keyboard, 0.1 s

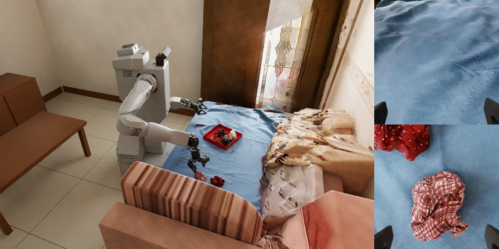R 83 1207 1229, 24 94 -23, -71 1 -71, 86. L 178 1229 2026, 93 34 -13, -15 2 -99, 89. Base. Camera 1302, 0 56 83, 100 0 0

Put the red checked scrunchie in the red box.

R> f9 s1
